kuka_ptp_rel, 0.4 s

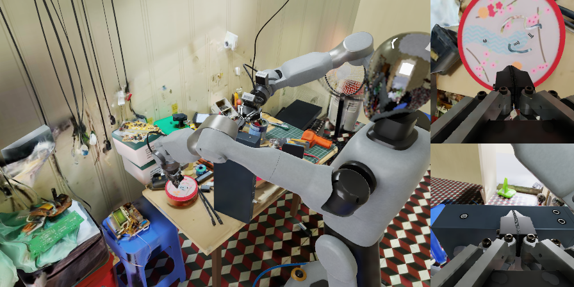R joints -121 -66 81 87 106 15 -56, 423 161 426, -27 92 -27, 96 29 3, 1. L joints 131 62 -55 -62 -70 2 43, 644 289 84, 20 -22 -96, -97 -19 -16, 4. Camera -186 832 1023, 59 -55 -59, -68 -73 0

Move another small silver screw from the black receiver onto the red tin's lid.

R: PTP_REL {A1 -0.19, A2 -0.15, A3 0.07, A4 -0.38, A5 0.02, A6 0.04, A7 -0.47}
R: GRIP(1.8)
L: PTP_REL {A1 0.03, A2 0.04, A3 0.07, A4 -0.06, A5 -0.07, A6 -0.01, A7 -0.10}
L: GRIP(0.0)
